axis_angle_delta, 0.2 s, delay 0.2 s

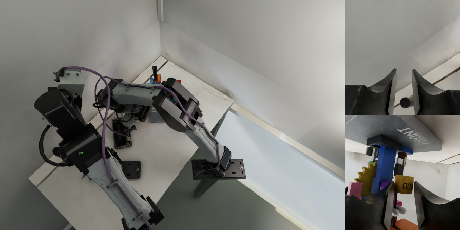R 277 58 93, 41 -47 -78, 63 77 -13, 31. L 130 317 307, 79 53 -30, 34 -79 -51, 23. Camera -192 -8 837, 47 -2 -88, -2 -100 1

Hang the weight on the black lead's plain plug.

right position: 0.2 -0.7 0.8; rotation: -0.24 -0.95 -0.21 1.1; gripper: 1.5
left position: 0.0 0.0 0.0; rotation: -0.94 -0.32 -0.06 0.1; gripper: 2.4
